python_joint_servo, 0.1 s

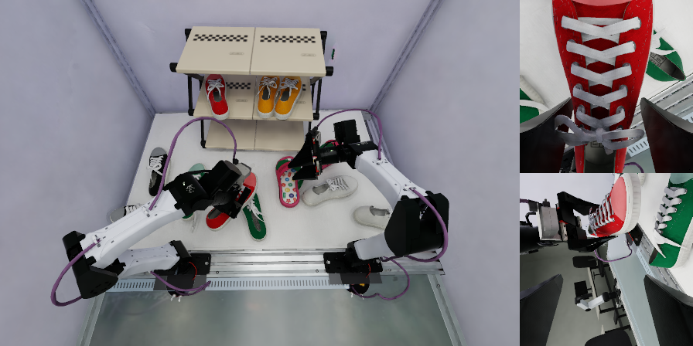R joints 10 85 64 -33 -71 33, 253 -90 235, 1 96 -26, 5 -26 -96, 88. L joints -51 66 62 -57 -8 -14, 168 122 167, 41 -29 -86, -58 -82 0, 71. Camera -113 16 849, 50 1 -86, -1 -100 -1
right.servo_j([0.167, 1.491, 1.112, -0.579, -1.245, 0.582])
right.gripper.move(0.088)
left.servo_j([-0.892, 1.153, 1.082, -0.993, -0.138, -0.241])
left.gripper.move(0.071)

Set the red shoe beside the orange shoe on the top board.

right.servo_j([0.173, 1.497, 1.128, -0.576, -1.242, 0.576])
left.servo_j([-0.849, 1.133, 1.117, -0.907, 0.034, -0.003])
left.gripper.move(0.030)
